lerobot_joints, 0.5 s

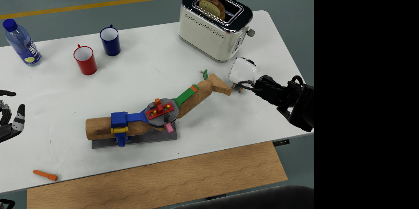R joints 69 -29 -27 43 -125 -19 -2, 568 -369 57, 16 -21 -96, 72 69 -3, 46, tips -59 119 177, -63 185 194, -64 126 142, -82 132 131, -102 138 120. L joints 3 13 -108 -112 76 -12 3, 419 280 363, 41 -87 26, 80 48 36, 24, tips 20 125 183, 21 186 193, 28 136 142, 50 141 136, 71 145 129. Camera 98 30 867, 46 -8 -89, -17 -99 0
{"right_j1.pos": 69.4, "right_j2.pos": -28.9, "right_j3.pos": -27.1, "right_j4.pos": 42.8, "right_j5.pos": -124.7, "right_j6.pos": -18.9, "right_j7.pos": -2.1, "right_grip.pos": 50, "right_thumb_x.pos": -59.1, "right_thumb_y.pos": 119.5, "right_thumb_z.pos": 177.1, "right_index_x.pos": -63.3, "right_index_y.pos": 185.3, "right_index_z.pos": 193.8, "right_middle_x.pos": -63.5, "right_middle_y.pos": 126.5, "right_middle_z.pos": 142.2, "right_ring_x.pos": -82.5, "right_ring_y.pos": 131.8, "right_ring_z.pos": 130.6, "right_little_x.pos": -101.6, "right_little_y.pos": 137.5, "right_little_z.pos": 119.9, "left_j1.pos": 3.0, "left_j2.pos": 13.3, "left_j3.pos": -107.9, "left_j4.pos": -111.7, "left_j5.pos": 75.7, "left_j6.pos": -11.6, "left_j7.pos": 3.4, "left_grip.pos": 26, "left_thumb_x.pos": 19.7, "left_thumb_y.pos": 125.2, "left_thumb_z.pos": 183.1, "left_index_x.pos": 21.4, "left_index_y.pos": 186.0, "left_index_z.pos": 193.2, "left_middle_x.pos": 28.3, "left_middle_y.pos": 135.8, "left_middle_z.pos": 142.5, "left_ring_x.pos": 49.7, "left_ring_y.pos": 140.7, "left_ring_z.pos": 135.6, "left_little_x.pos": 70.7, "left_little_y.pos": 144.9, "left_little_z.pos": 128.9}

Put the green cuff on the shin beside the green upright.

{"right_j1.pos": 67.2, "right_j2.pos": -26.7, "right_j3.pos": -26.8, "right_j4.pos": 38.8, "right_j5.pos": -124.2, "right_j6.pos": -20.5, "right_j7.pos": -1.6, "right_grip.pos": 56, "right_thumb_x.pos": -59.1, "right_thumb_y.pos": 119.5, "right_thumb_z.pos": 177.1, "right_index_x.pos": -63.5, "right_index_y.pos": 184.4, "right_index_z.pos": 193.8, "right_middle_x.pos": -63.5, "right_middle_y.pos": 126.5, "right_middle_z.pos": 142.2, "right_ring_x.pos": -82.5, "right_ring_y.pos": 131.8, "right_ring_z.pos": 130.6, "right_little_x.pos": -101.6, "right_little_y.pos": 137.5, "right_little_z.pos": 119.9, "left_j1.pos": 3.0, "left_j2.pos": 13.3, "left_j3.pos": -107.9, "left_j4.pos": -111.7, "left_j5.pos": 75.7, "left_j6.pos": -11.6, "left_j7.pos": 3.4, "left_grip.pos": 32, "left_thumb_x.pos": 19.7, "left_thumb_y.pos": 125.7, "left_thumb_z.pos": 183.0, "left_index_x.pos": 21.4, "left_index_y.pos": 186.0, "left_index_z.pos": 193.2, "left_middle_x.pos": 28.2, "left_middle_y.pos": 135.8, "left_middle_z.pos": 142.3, "left_ring_x.pos": 49.6, "left_ring_y.pos": 140.7, "left_ring_z.pos": 135.5, "left_little_x.pos": 70.7, "left_little_y.pos": 144.9, "left_little_z.pos": 128.9}
